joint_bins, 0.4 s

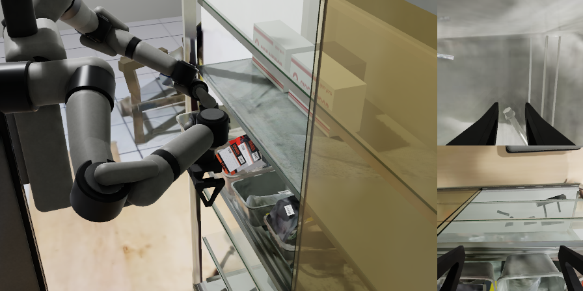R joints -3 74 -6 -141 -25 -50 -92, 306 -194 138, 0 -3 -100, 4 100 -3, 89. L joints -38 45 -57 -95 -8 28 -55, 456 149 17, 4 -24 -97, -100 1 -5, 26. Camera -1 -1148 892, 29 80 -53, 94 -34 0

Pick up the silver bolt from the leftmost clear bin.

128 128 128 128 128 128 128 252 126 135 124 125 127 129 122 80
